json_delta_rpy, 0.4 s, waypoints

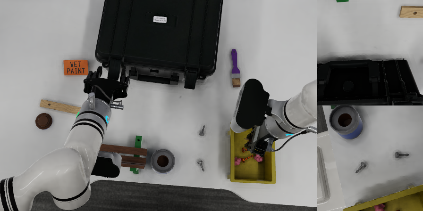R 309 -189 84, -10 16 -98, 97 -21 -14, 17. L 411 132 147, 74 -3 -67, 3 100 0, 47. Camera 156 3 975, 23 2 -97, 10 -99 0

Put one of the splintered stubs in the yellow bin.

{"right": {"position": {"x": -0.5, "y": 10.1, "z": -12.6}, "rotation": {"roll": -1.2, "pitch": -0.8, "yaw": -0.9}, "grip": 0.00}, "left": {"position": {"x": 0.0, "y": -0.3, "z": 0.1}, "grip": 0.78}}
